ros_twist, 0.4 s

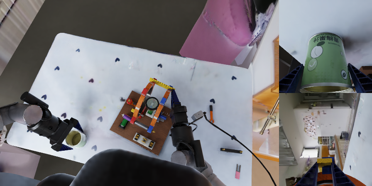R 468 -92 163, 96 26 0, 0 0 -100, 25. L 179 299 50, -11 -41 -91, 97 -26 0, 85. Camera 140 -12 915, 36 8 -93, 23 -97 0

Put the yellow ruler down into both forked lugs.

right_twist: {linear: {x: 0.000, y: 0.001, z: -0.017}, angular: {x: 0.02, y: -0.01, z: -0.04}}
right_gripper: {position: 0.000}
left_twist: {linear: {x: 0.000, y: 0.000, z: 0.000}, angular: {x: 0.00, y: 0.00, z: 0.00}}
left_gripper: {position: 0.086}
